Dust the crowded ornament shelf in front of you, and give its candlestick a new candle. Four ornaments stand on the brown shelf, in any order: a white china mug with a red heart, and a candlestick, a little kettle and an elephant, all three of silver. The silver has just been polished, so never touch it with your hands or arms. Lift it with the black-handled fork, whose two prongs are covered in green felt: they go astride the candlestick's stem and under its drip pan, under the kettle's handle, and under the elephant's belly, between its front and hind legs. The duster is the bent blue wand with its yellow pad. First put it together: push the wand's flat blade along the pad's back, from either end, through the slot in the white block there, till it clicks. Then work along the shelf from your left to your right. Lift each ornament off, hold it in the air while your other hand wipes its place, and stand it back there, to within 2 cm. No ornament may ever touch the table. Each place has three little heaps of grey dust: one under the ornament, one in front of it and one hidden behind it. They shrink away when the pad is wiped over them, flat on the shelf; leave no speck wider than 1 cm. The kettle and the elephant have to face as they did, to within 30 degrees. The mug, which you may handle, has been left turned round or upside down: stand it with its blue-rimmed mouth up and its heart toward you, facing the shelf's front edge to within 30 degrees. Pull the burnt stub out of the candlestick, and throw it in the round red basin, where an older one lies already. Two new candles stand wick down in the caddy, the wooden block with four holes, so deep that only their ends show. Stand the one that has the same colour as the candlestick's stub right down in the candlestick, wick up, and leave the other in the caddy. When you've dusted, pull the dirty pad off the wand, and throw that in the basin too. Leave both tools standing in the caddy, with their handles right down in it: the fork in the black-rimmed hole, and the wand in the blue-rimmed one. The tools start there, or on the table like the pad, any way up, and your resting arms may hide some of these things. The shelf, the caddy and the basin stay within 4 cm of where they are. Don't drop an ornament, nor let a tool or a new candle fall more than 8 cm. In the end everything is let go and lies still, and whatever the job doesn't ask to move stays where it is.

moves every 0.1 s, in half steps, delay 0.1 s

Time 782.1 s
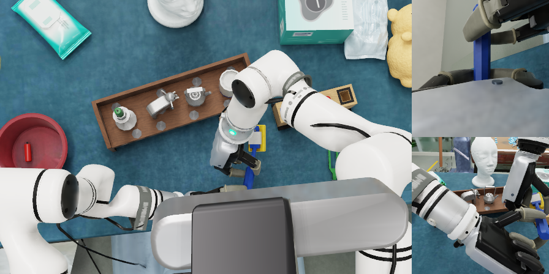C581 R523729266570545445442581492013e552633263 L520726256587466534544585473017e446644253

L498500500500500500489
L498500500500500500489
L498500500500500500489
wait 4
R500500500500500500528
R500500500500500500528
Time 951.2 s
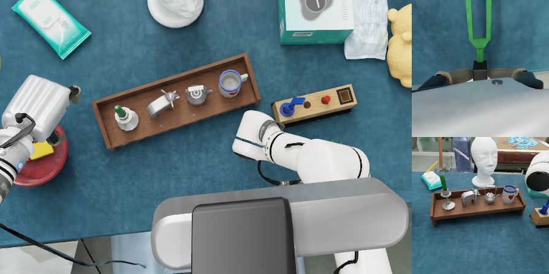C581 R576762262498598479600501495017e550670265 L435706291510599497532500595061e387630201

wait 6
R504480524516498502490
R507462549532496503490
R510454561536492503490
R508456559536492505490
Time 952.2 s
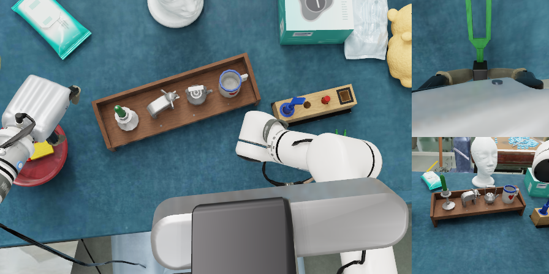C581 R577755270497600498600503497016e553662266 L435706291510599497532500595061e387630201

R508456559536492505490
R508458559536494503490
R507462557536494503490
R507462555536492503490
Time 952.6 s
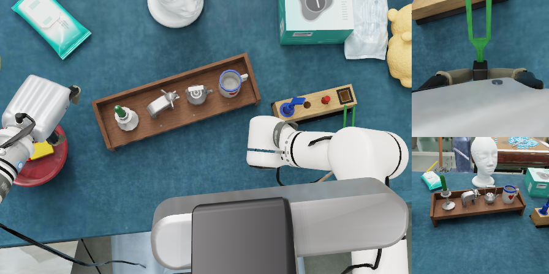C581 R578747282493597525600506502016e557652267 L435706291510599497532500595061e387630201

R509466553536492503490e522478498
R509468553534492501490e520488498
R507472551534494501490
R505474551536494503490
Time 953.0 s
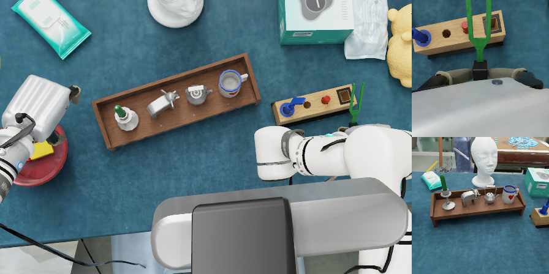C581 R579740294490586549599507508016e560648267 L435706291510599497532500595061e387630201

R508480545536494503490
R508482543536494501490
R506488539534494501490
R505492535534492501490
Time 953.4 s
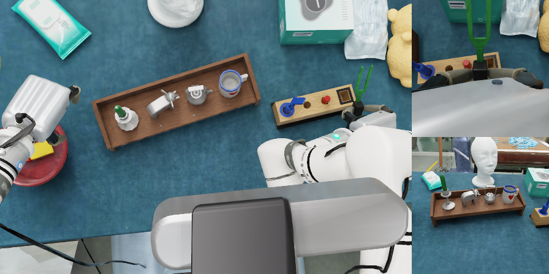C581 R580735303486569571599507513016e561649267 L435706291510599497532500595061e387630201

R505496531534492501490
R505500527534494501490
R506504523534494501490
R506506523534494499490
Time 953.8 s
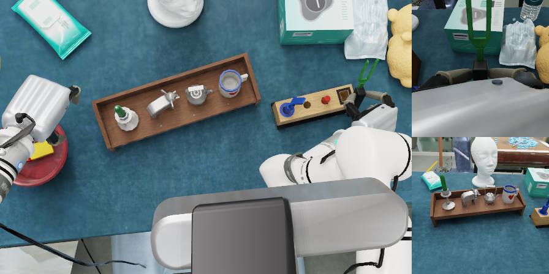C581 R581734309482550585598506517016e560656267 L435706291510599497532500595061e387630201

R506508521534494499490
R504510518532494501490e505570490
R503508508518496500490e509544493
R502510504508498499490
